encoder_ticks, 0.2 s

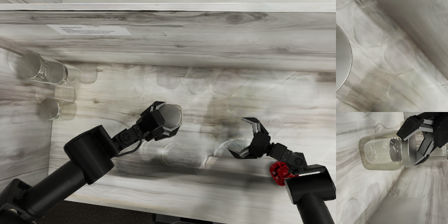R joints 23 -24 13 -89 -7 -21 51, 267 -90 86, 35 91 -24, 93 -36 -3, 107. L joints 10 56 -31 -132 31 41 -6, 308 122 129, 41 -57 -71, -82 -58 -1, 85. Camera 312 30 842, 1 14 -99, 7 -99 -14
2313,1772,2200,1040,1968,1806,2625,107,2159,2686,1700,545,2405,2519,1980,85

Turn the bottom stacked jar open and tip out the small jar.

2239,1807,2242,1135,1974,1749,2667,107,2114,2671,1650,552,2353,2520,1916,44
